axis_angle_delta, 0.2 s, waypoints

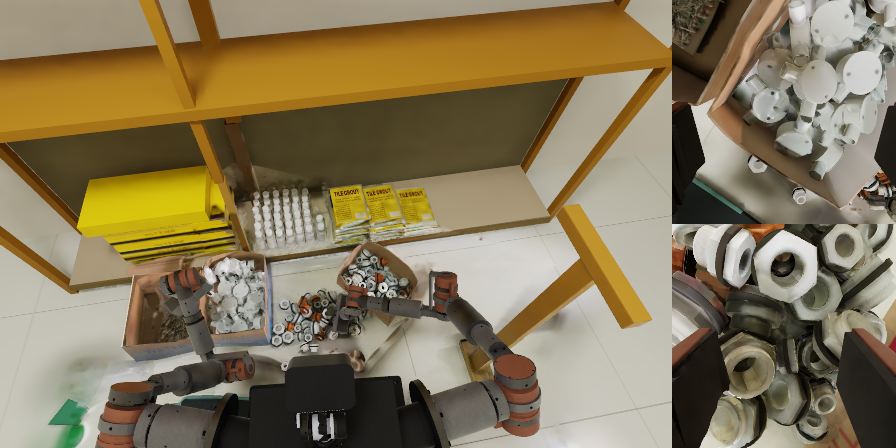R 449 -57 126, 33 17 -93, 93 -22 29, 46. L 457 442 346, 25 -1 -97, 64 -75 17, 72. Camera -124 -23 1629, 56 -3 -83, -7 -100 -1

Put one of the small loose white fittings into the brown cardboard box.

right position: -8.4 7.0 -3.4; rotation: -0.16 0.00 0.99 9.1; gripper: 4.5
left position: 0.1 -0.2 0.0; rotation: -0.69 0.59 -0.41 0.1
